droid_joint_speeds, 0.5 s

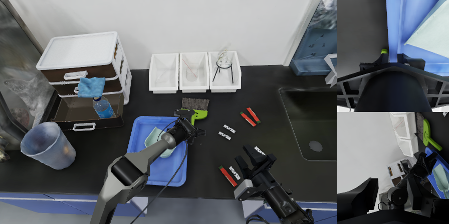R joints 16 60 -12 -17 -38 -56, 279 -174 219, 89 45 -9, -24 28 -93, 45. L joints -38 131 -104 20 47 -47, 457 14 46, 45 -1 -89, 3 100 0, 16. Camera -8 -4 852, 58 11 -81, 7 -99 -9

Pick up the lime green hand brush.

[0.00, 0.00, 0.00, 0.00, 0.00, 0.00, 0.48, 0.01, -0.07, 0.11, 0.04, -0.01, -0.09, 0.84]
